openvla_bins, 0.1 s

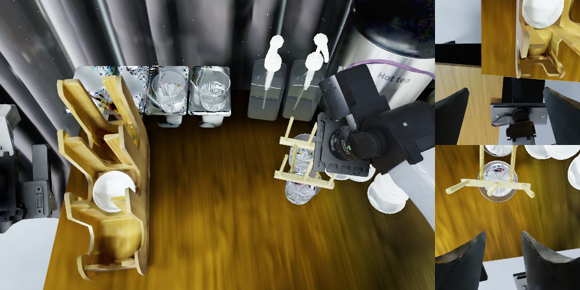R 214 37 639, 8 5 100, 99 13 -9, 41. L -303 92 523, -6 5 100, 100 -7 6, 87. Camera 812, 0 -51 -86

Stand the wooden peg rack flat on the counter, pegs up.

126 129 129 128 129 129 116 128 128 128 128 128 128 255
